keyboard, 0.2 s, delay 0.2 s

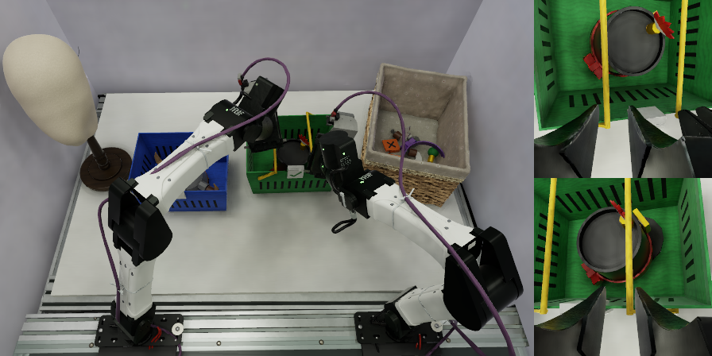R 121 762 539, -15 48 86, 97 25 3, 26. L 9 732 562, 21 76 62, 96 -28 1, 26. Camera 941, 0 85 53, 100 0 0

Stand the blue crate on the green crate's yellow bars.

R> a2 r8 s1 x1 L> a20 f1 s6 i1 x1
